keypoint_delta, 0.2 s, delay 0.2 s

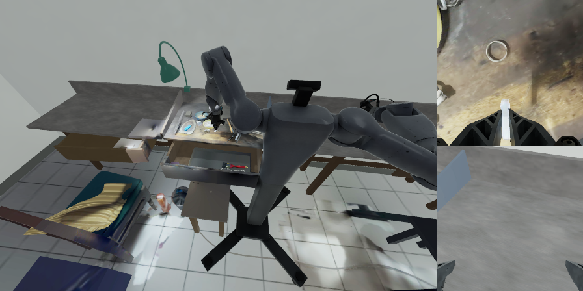R 753 549 790, -20 57 80, 97 2 23, 82. L -22 754 895, 0 100 2, 84 1 -54, 5. Camera 810, 0 72 70, 100 0 0

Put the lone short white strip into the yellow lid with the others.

L485500525499499505508500499
